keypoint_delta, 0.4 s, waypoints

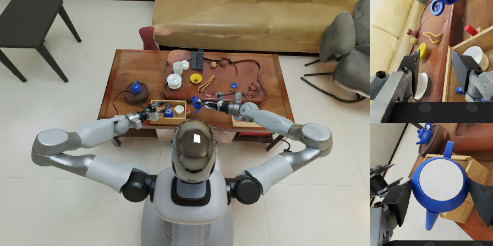R 86 1018 668, -89 29 36, 43 80 42, 62. L -97 1004 648, 78 23 58, 15 83 -54, 36. Camera 1176, 1 88 47, 100 -1 0

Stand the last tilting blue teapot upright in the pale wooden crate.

R464499484516459534482457505 L501504508510466504515462476
